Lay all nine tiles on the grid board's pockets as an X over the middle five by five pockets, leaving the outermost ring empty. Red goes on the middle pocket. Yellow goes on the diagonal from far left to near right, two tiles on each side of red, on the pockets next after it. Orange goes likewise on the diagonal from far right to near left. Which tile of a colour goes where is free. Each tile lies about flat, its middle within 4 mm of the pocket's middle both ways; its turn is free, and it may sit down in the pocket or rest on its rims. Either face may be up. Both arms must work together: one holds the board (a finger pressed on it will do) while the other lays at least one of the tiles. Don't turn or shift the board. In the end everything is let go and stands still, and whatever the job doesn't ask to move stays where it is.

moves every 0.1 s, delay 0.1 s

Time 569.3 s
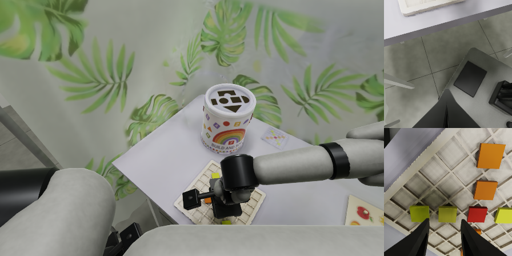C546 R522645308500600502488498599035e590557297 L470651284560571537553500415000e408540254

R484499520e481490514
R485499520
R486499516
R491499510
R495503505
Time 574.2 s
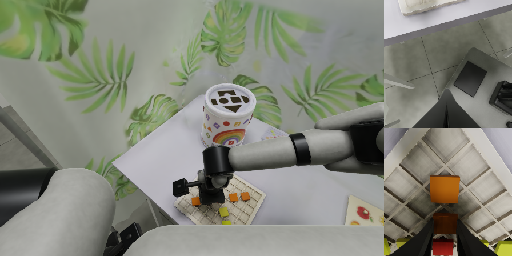C546 R515653318500600500489500599024e579558302 L470651284560571537553500415000e408540254

R500479499
R501475501502499499500
R502488501
R502501502
R503507502
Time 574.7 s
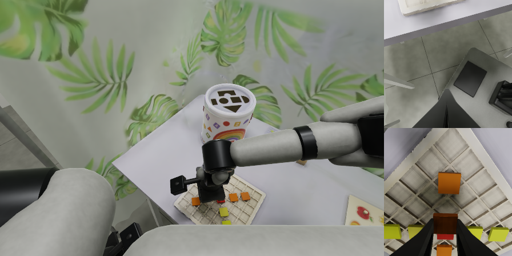C546 R514646317500600500488500599024e580554303 L470651284560571537553500415000e408540254

R502507501
R500507500
R499507500
R498507500e496499502
R498504500e497497502
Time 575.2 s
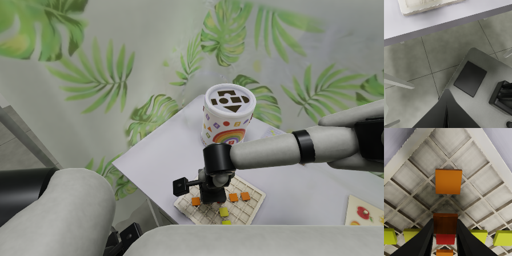C546 R515650318501600500489500599024e580556302 L470651284560571537553500415000e408540254

hold
R498497503
R499498502
R499499501
hold
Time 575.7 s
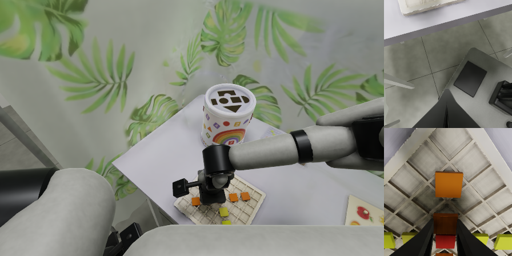C546 R515651318501600501489499599024e579556303 L470651284560571537553500415000e408540254

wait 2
R499502500
R499503500
R500504500
R501505501
R501505499
R501504498
R501503499
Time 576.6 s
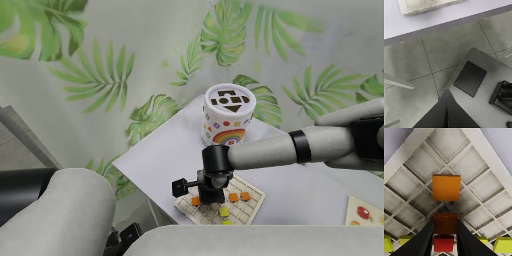C546 R514652318500600501489499599024e578556303 L470651284560571537553500415000e408540254

R501502499
R501502499499500500511
R501502499499500500511
R502502499499500500508
R502501499
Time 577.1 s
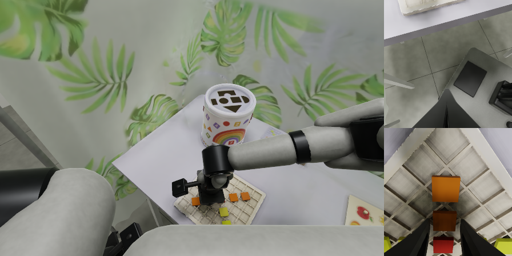C546 R514652318500600501489499599034e578556303 L470651284560571537553500415000e408540254

hold
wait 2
R500493499
R500486500
R509478497
R521474494
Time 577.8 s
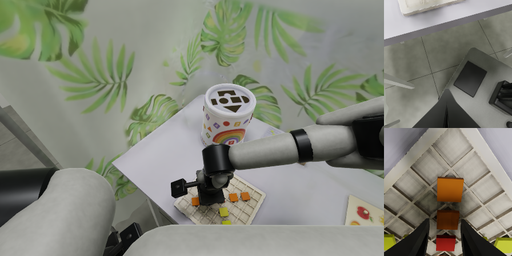C546 R514649317499600500487500599034e580554302 L470651284560571537553500415000e408540254

R532477492
R536482491
R537486488
R535491488
R535495490
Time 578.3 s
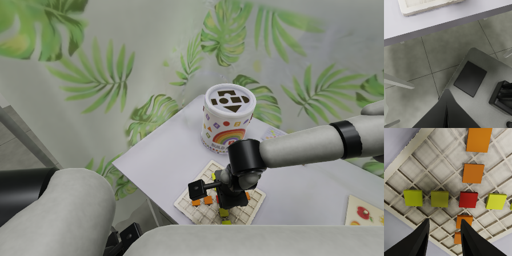C546 R526641311500600499488501599034e591545298 L470651284560571537553500415000e408540254

R537498488
R536497489
R535497490
R536497490
R536497489
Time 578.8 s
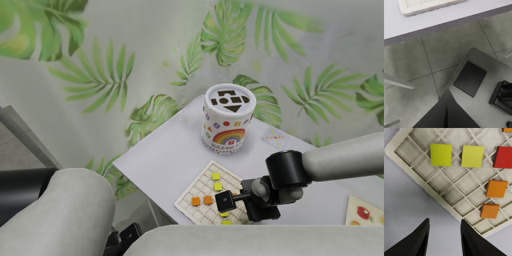C546 R545640302500600498488502599034e602534287 L470651284560571537553500415000e408540254

R535497489
R532498490
R521497495
R516497495
R515498495
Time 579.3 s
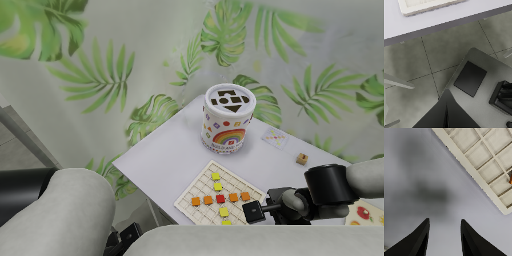C546 R559640297500600500488500599034e608525276 L470651284560571537553500415000e408540254

R517499493
R514498496
R511498499
R510499499
R510500499e506500488
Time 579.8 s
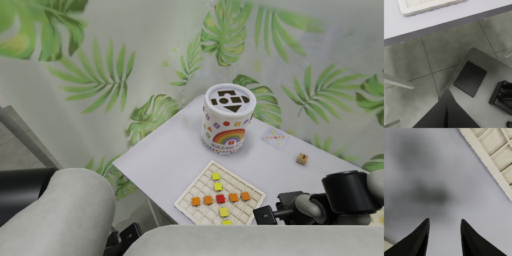C546 R565640294499600500488500599034e610522271 L470651284560571537553500415000e408540254

R510499499e506500487
R507500496
R505499497
R503499499
R502499499
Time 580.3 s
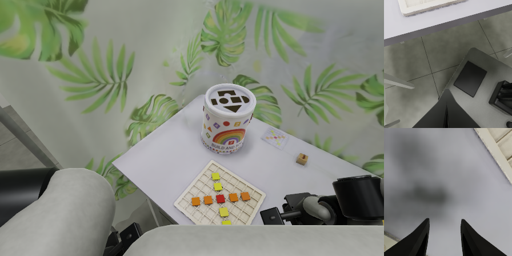C546 R569640293500600500488500599034e612521267 L470651284560571537553500415000e408540254

R501499501
hold
hold
hold
hold
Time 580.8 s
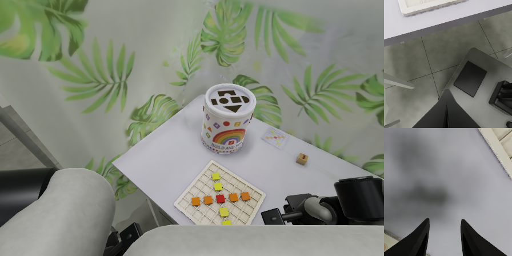C546 R569640292500600500488500599034e612521266 L470651284560571537553500415000e408540254

hold
hold
hold
hold
hold
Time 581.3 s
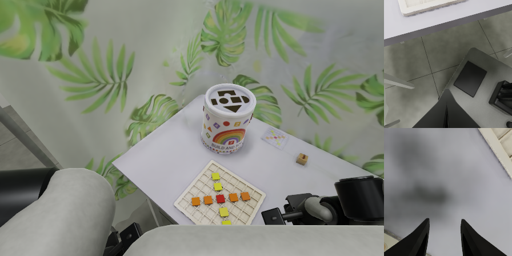C546 R569640293500600500488500599034e612521266 L470651284560571537553500415000e408540254

hold
hold
hold
hold
hold
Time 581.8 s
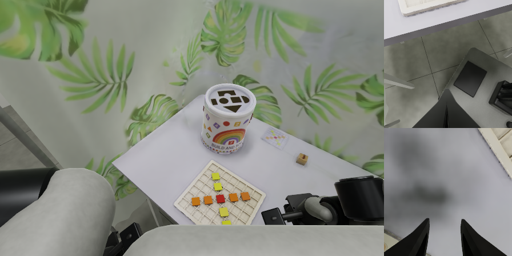C546 R569640293500600500488500599034e612521266 L470651284560571537553500415000e408540254

done
